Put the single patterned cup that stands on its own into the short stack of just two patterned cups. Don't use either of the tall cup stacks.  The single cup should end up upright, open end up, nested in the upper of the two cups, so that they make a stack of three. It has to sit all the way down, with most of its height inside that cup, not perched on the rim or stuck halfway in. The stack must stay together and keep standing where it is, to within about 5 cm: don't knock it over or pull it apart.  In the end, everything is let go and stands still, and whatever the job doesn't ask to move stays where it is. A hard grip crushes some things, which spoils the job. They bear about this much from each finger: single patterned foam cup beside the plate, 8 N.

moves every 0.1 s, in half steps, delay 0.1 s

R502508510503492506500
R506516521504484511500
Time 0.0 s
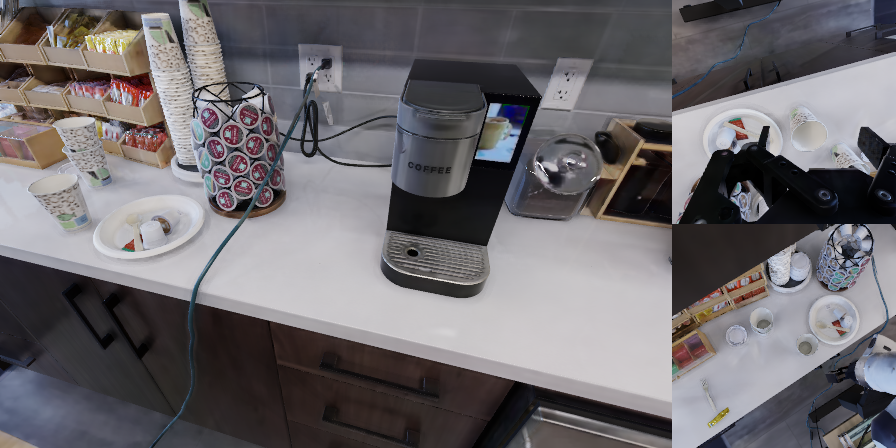C537 R346547365495599516413488548088e347460237

R509530539510472519500
R512540553513462526500
R513550561515456528500
R516554564519454525500
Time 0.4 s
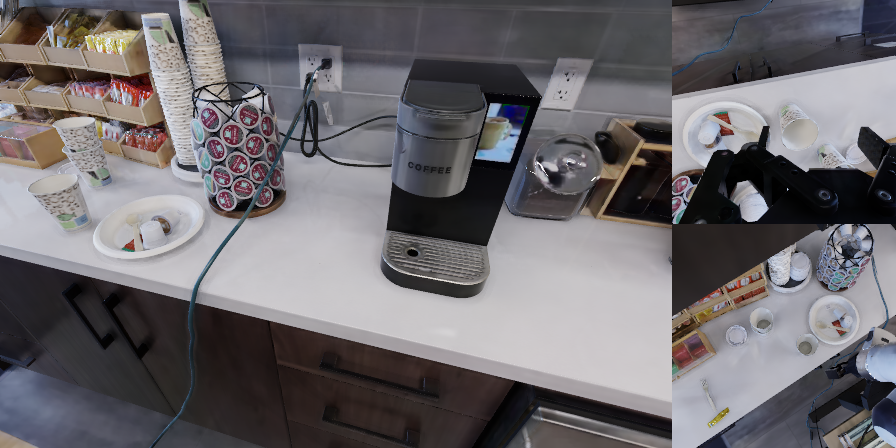C537 R348550369485597519409479536088e351457241

R517556566523454522500
R517556566526454518500
R520556563531454512500
R522556561534456510500
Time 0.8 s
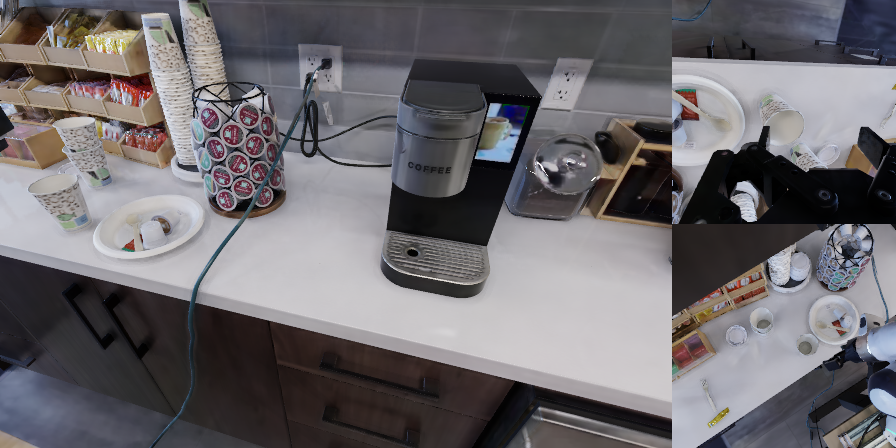C537 R351558378470592525407466512088e359453252

R525556558538458505500
R528558554539460503500
R533558545542462498500
R536558540544464496500
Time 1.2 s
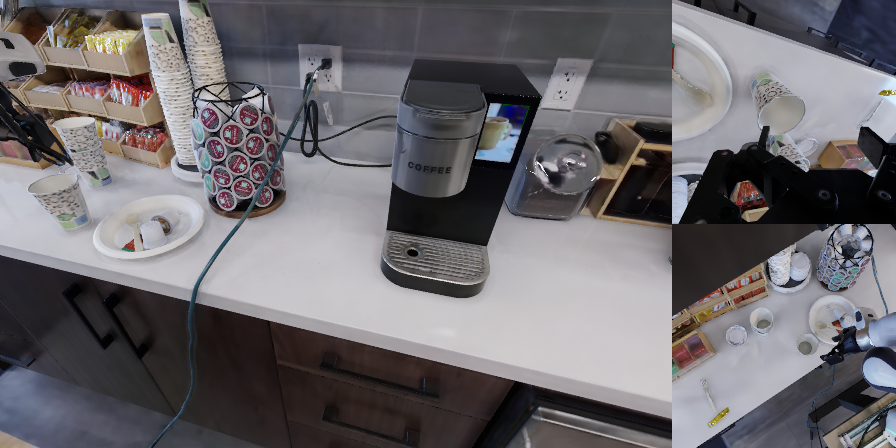C537 R354567385460585533408462486088e366451264

R539556531546466493500
R541554523547468491500
R541548513549470489500
R542542504548472487500
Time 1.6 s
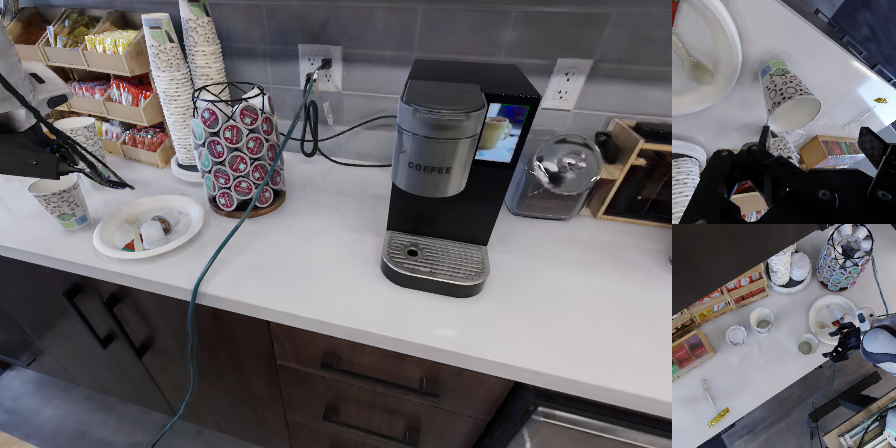C537 R358576387454577544413468463088e371451273

R531528504537480489500
R520522496535482491500
R511518492533484494500
R506516489531484494500
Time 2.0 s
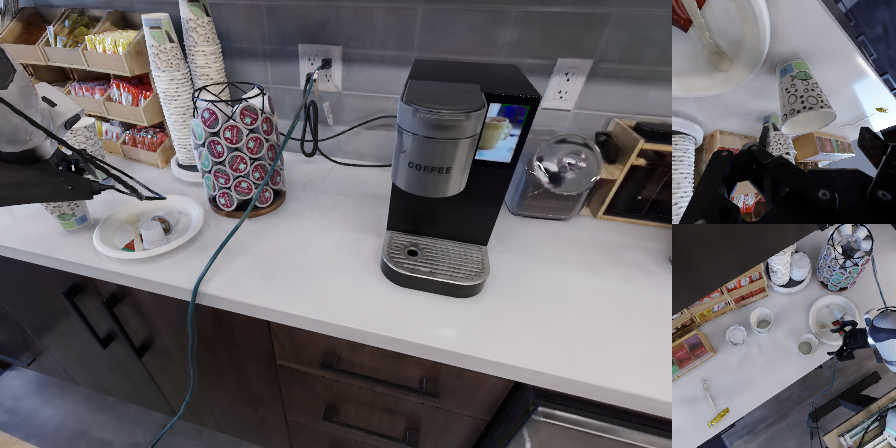C537 R362581386452570553416481450088e372451277

R506514491526486495500
R502512498524488496500
R498510502524490496500
R497514505526490495500
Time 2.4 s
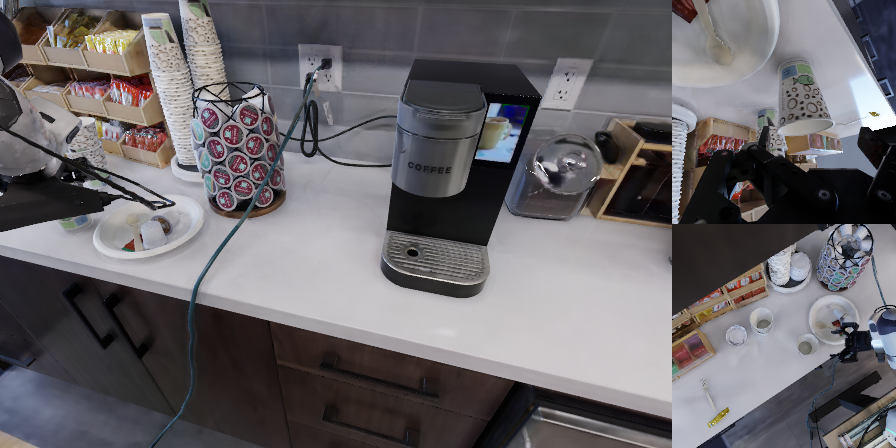C537 R363583384450564558419489442088e372451279

R495516505526490495500
R497516505524492496500
R501512506517494495500
R503506506511496496500
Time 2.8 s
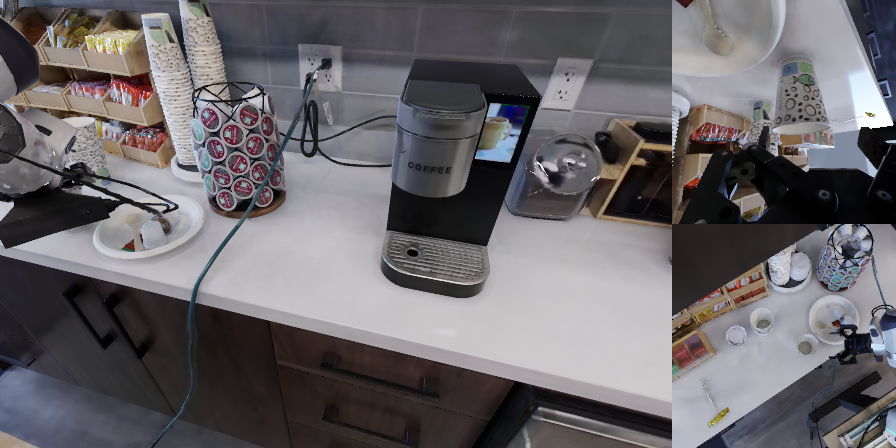C537 R361585384448559562422496438088e371451283

R505500507508498499500
R506496509506500499500
R506494509506500499500
R506494509506500499500
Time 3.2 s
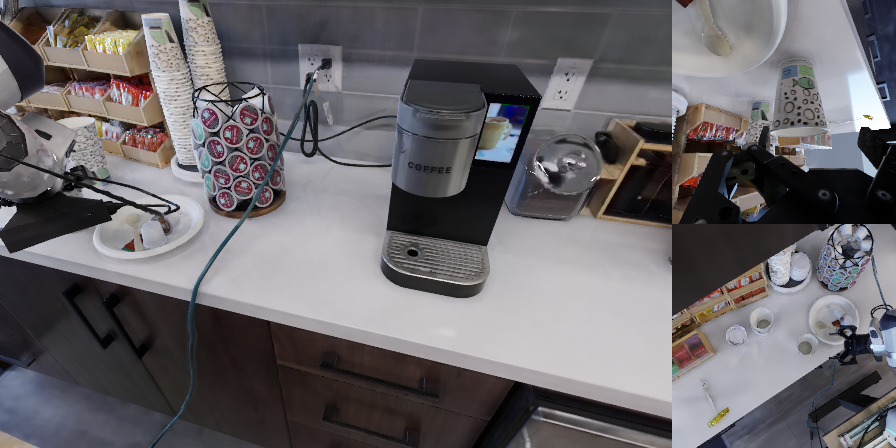C537 R361586384448559562422498437088e370451284

R506496509
R505496507
R503498506
hold
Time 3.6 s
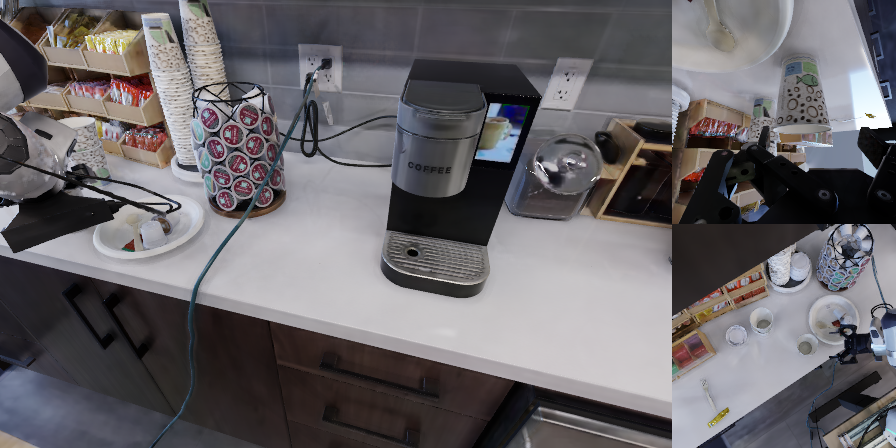C537 R362586385448557564422500437088e370451284

hold
hold
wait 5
R488512514
R475526529
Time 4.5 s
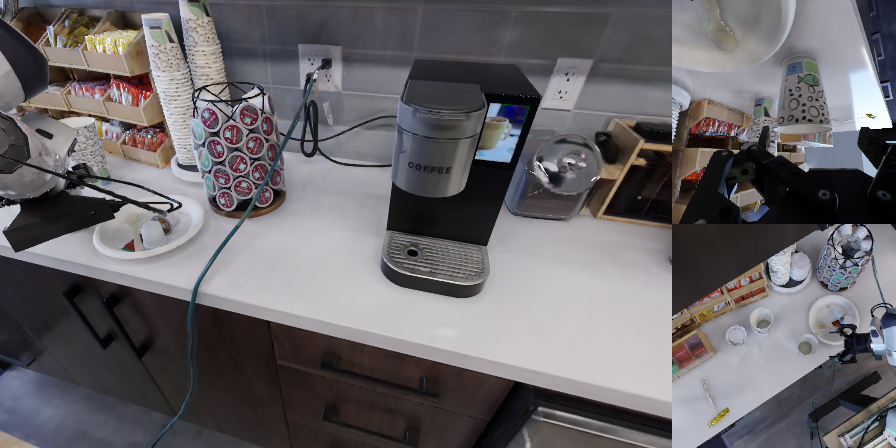C537 R362586385448557564422500437088e370451286

R462544546
R457558551
R459564551495498497500
R472554536495498495500
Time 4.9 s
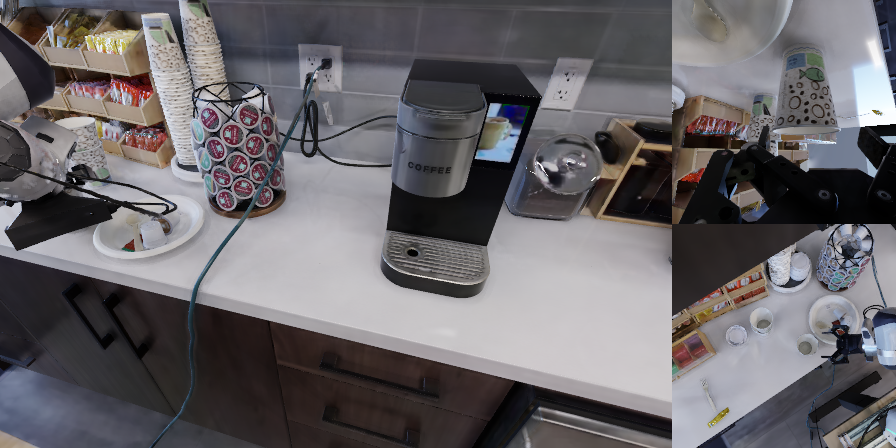C537 R356589391448555565422500438088e365452294

R479546530495498495500
R485536527
R486528525
R486524521
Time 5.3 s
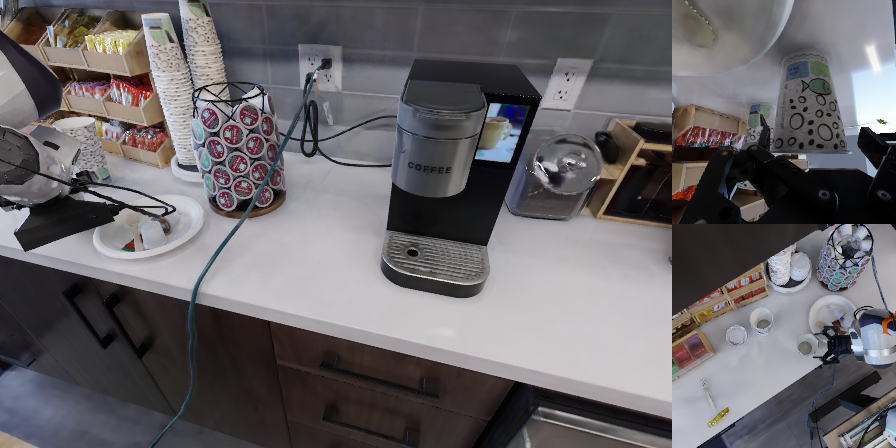C537 R352595396449557564422500437088e357455305

R487522517
R488520514
R488518512
R488516512
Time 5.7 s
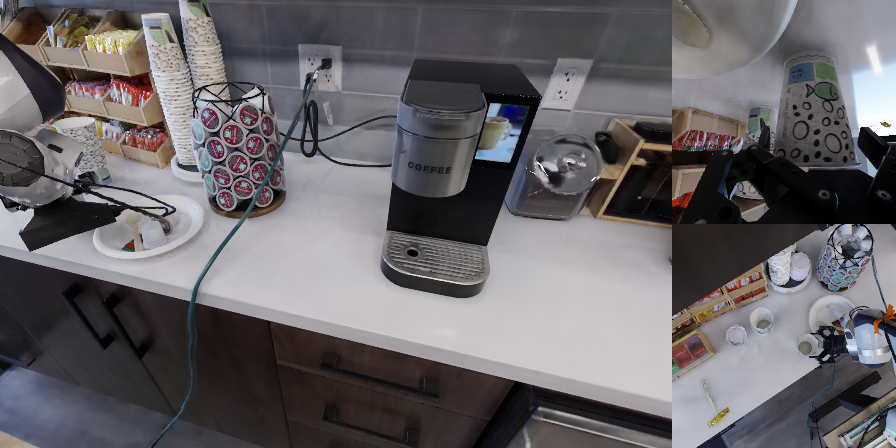C537 R351598399449557564422500437088e354457309

R488516510
R491512508
R493510503e482508512
R496506501e485506509
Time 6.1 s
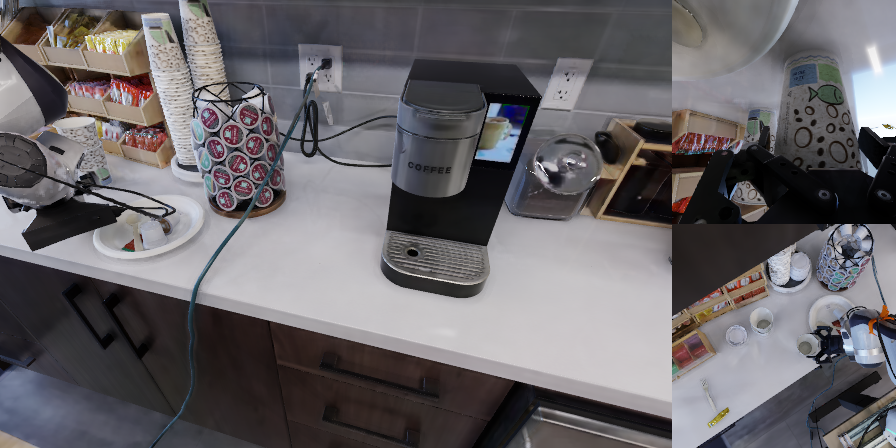C537 R349599401449557564422500437088e352459311

R498504498
hold
hold
hold
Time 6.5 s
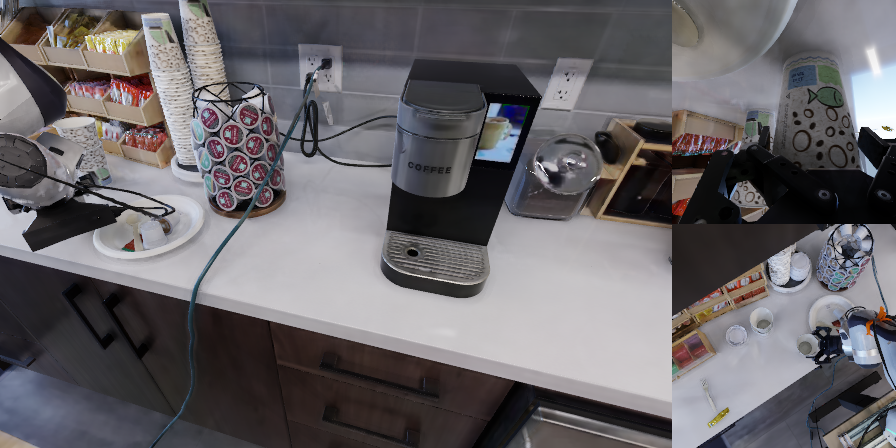C537 R349600401449558563422501437088e351459312

hold
hold
hold
hold
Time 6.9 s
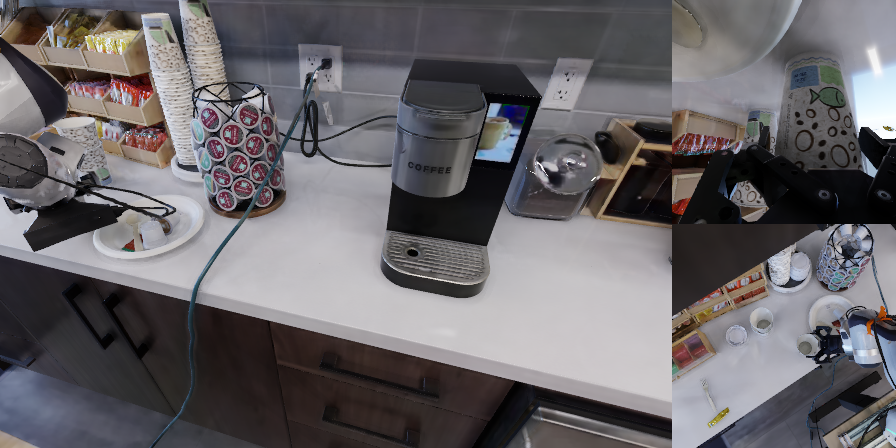C537 R349600401449558564422501437088e351459312

hold
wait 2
R500500498500500502492
R500500498500500502492
R500500498500500502494
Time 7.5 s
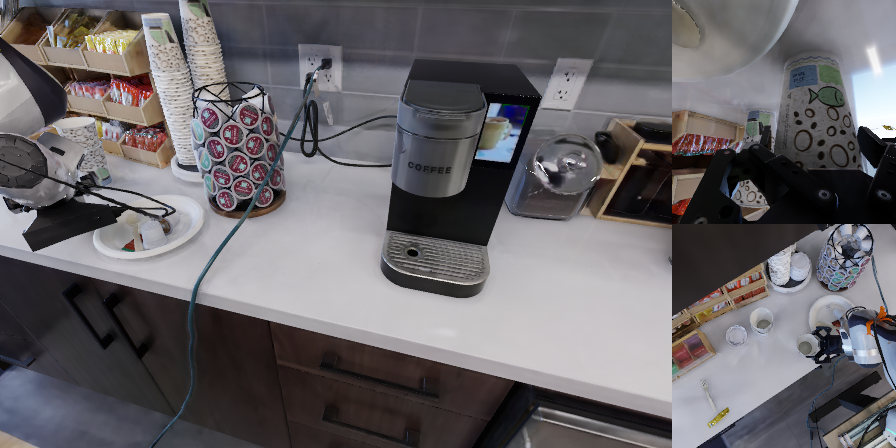C537 R349600401449558564422500437083e350459312

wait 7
R502494500
R502490500
R502484500
R500478500
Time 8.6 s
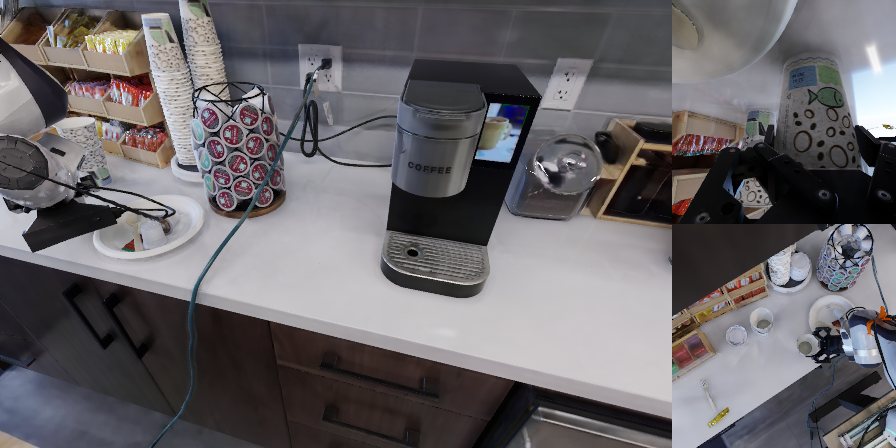C537 R349600401448557564422500437080e351459312

R498468498
R498458498
R495438495
R491420494
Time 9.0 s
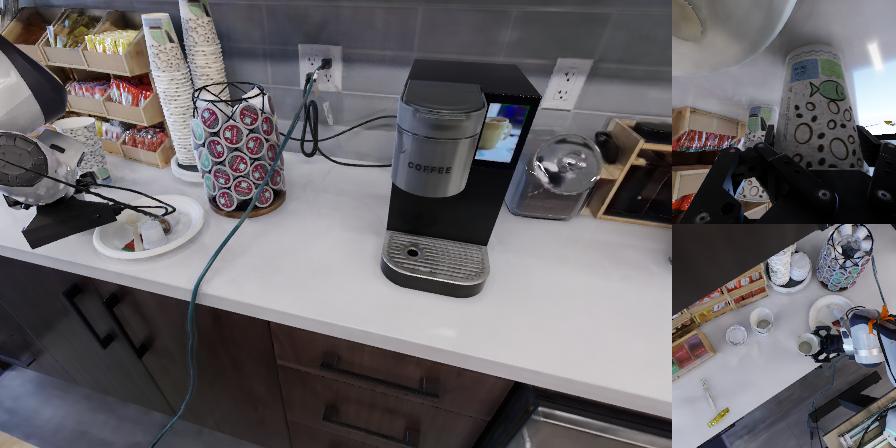C537 R349597402448557564422499438080e352458310

R483390497
R478364500498496500500
R476348511
R478342523501496504500
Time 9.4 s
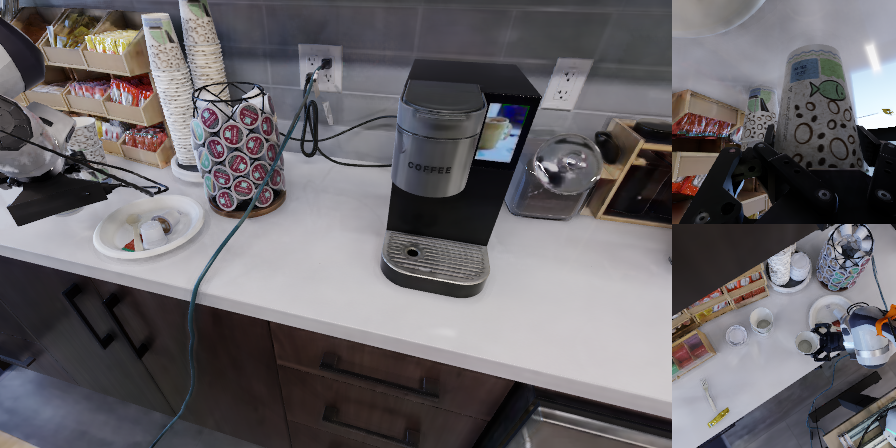C537 R348586403448558563422499437080e359454299

R480346543
R481356559500498502500
R481376581498498500500
R482394599
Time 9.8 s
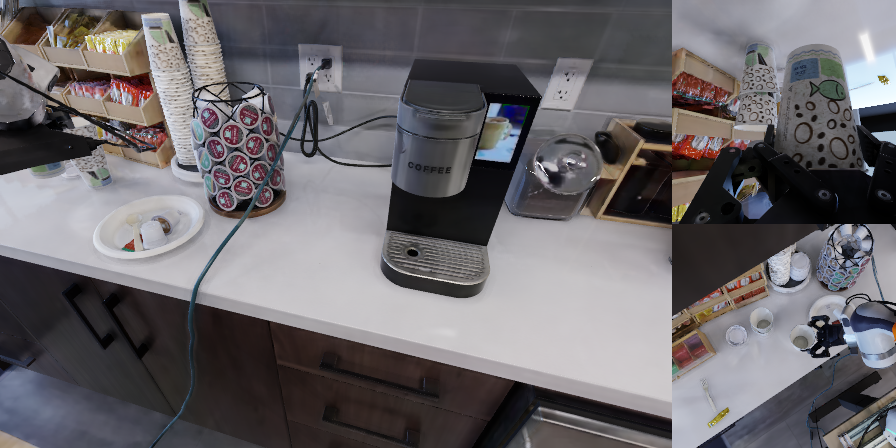C537 R345565409445556562424495436080e368451286

R484422607495498497500
R486448609495498495500
R485470603495498495500
R484488607495496495500
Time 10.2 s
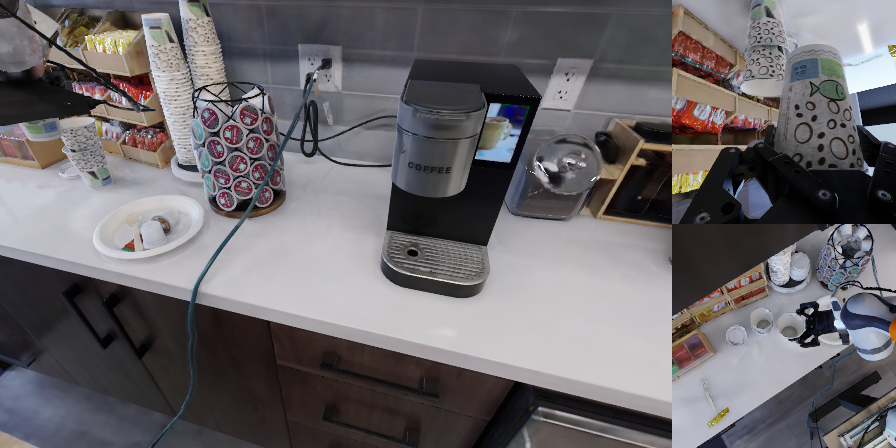C537 R343551422443554561424493435080e366451288

R484496609495496495500
R486500607495496495500
R492502585497498493500
R496506574497498494500
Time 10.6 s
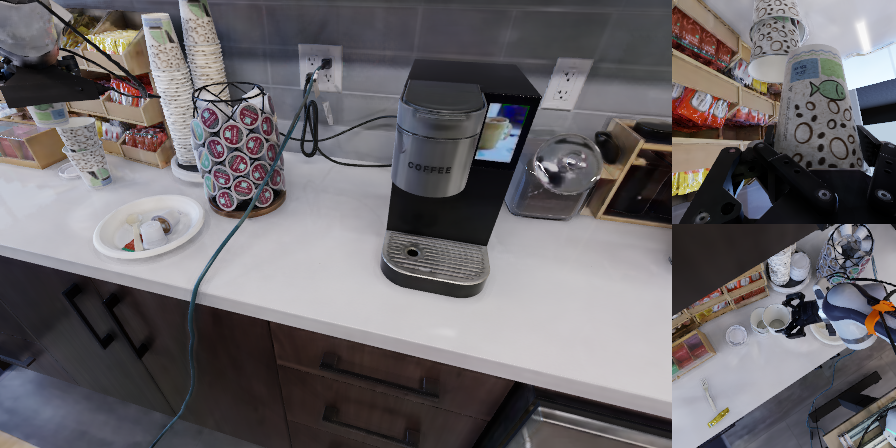C537 R340549434442555560425492434080e358453297

R496504566
R495502562
R497500558
R498498551
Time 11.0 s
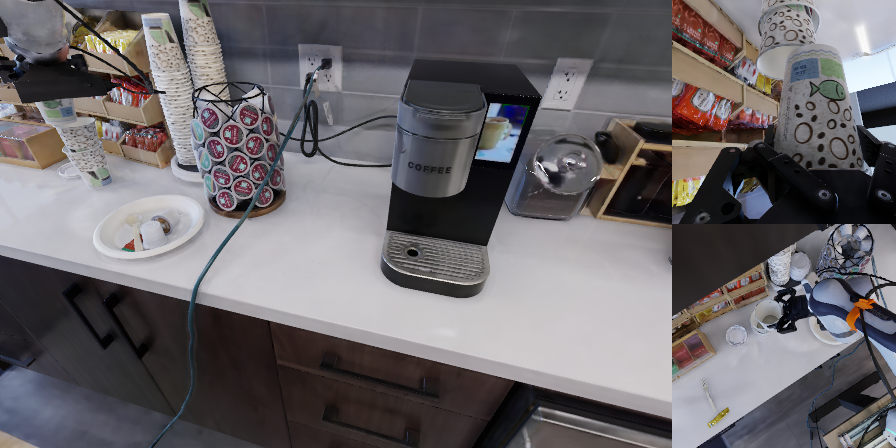C537 R339551441442557558425492434080e353455304

R497496547
R498494543
R496494542
R496494542
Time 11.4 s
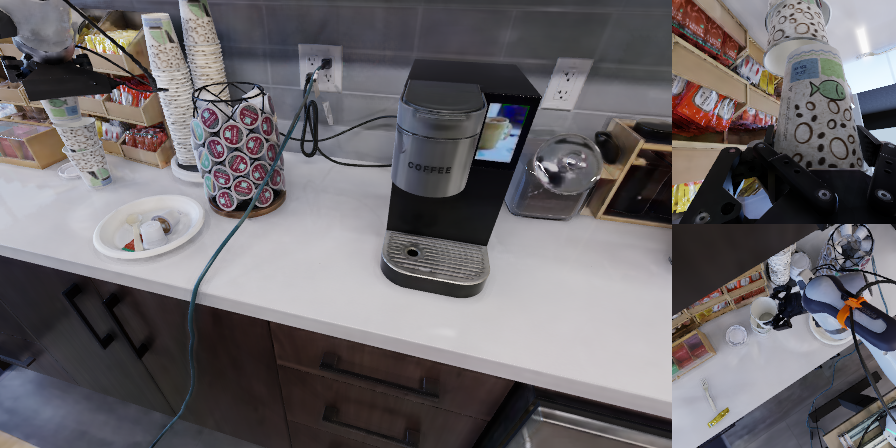C537 R339551445442558558426492434080e351457308

R495494538
R496494531
R497492527
R498492523
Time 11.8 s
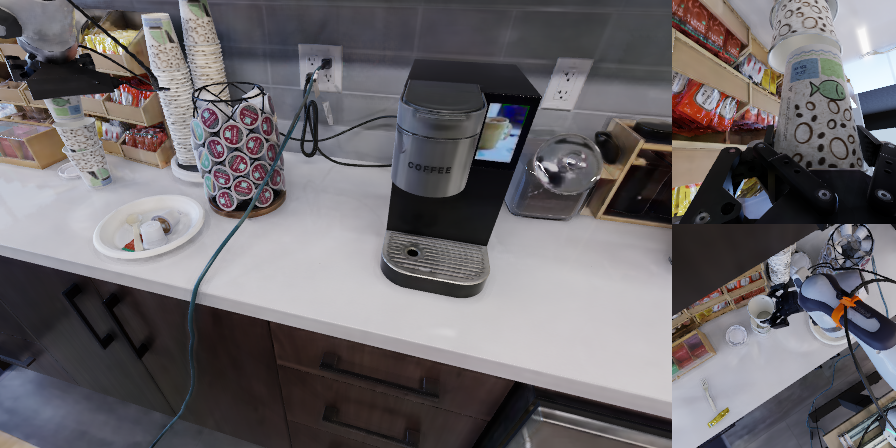C537 R338552448442558558426492434080e349458310

R498490521
R497492517
R496496511
R497500505
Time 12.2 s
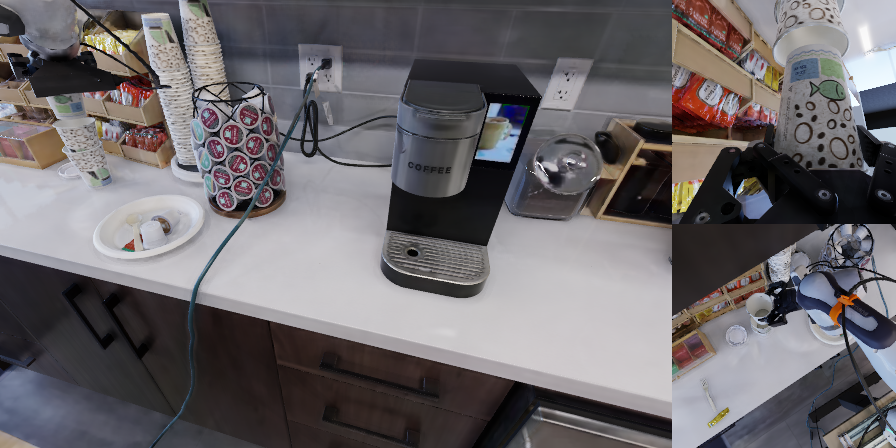C537 R338551450442557558425492434080e349459311

hold
hold
hold
hold
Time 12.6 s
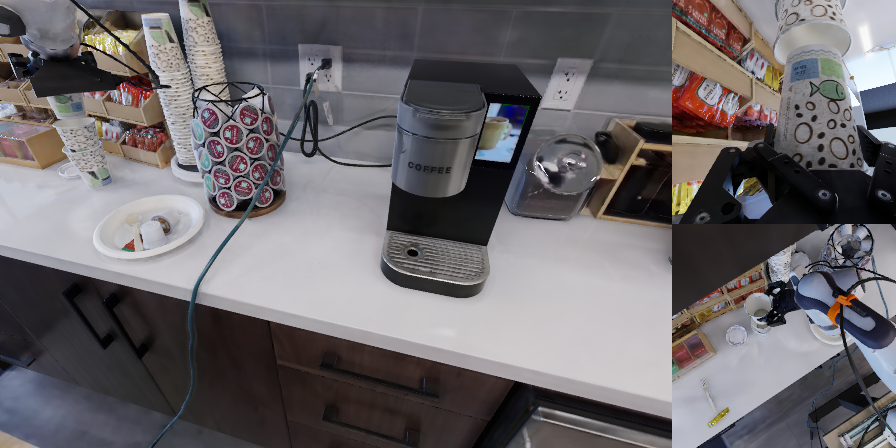C537 R338551450442557558425492434080e348459312

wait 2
R498518498
R496538499
R493564497
R495578497501496496500
R497580494503496493500
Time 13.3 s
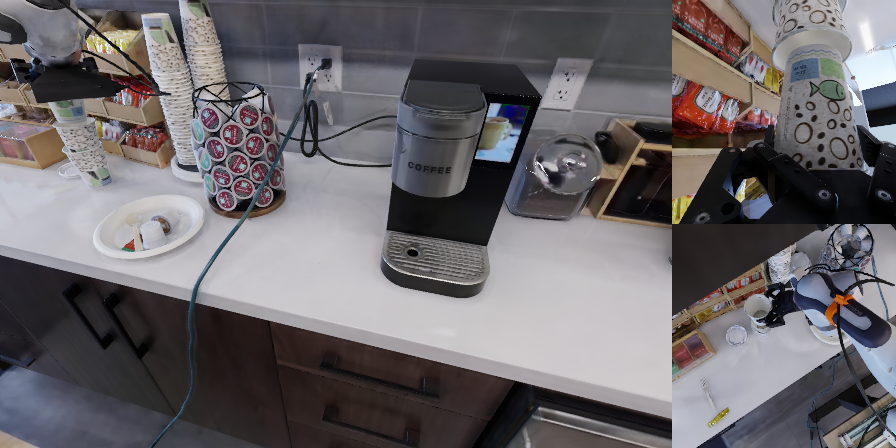C537 R337555451442557559424491435080e347461314

R499558494503496493500
R501546494505496495500
R499534494506496497500
R501530494506496497500
